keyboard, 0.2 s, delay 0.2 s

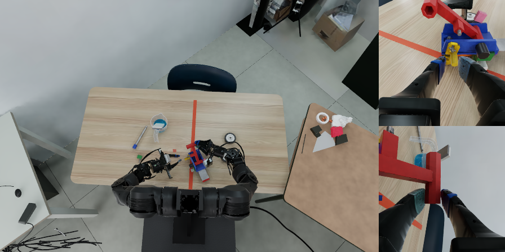R 30 1204 346, -92 11 37, -7 -99 14, 19. L -66 1243 276, 89 27 38, 39 3 -92, 15. Camera 1324, -1 94 35, 100 1 0

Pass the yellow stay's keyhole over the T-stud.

R> x19 L> a5 r2 s2
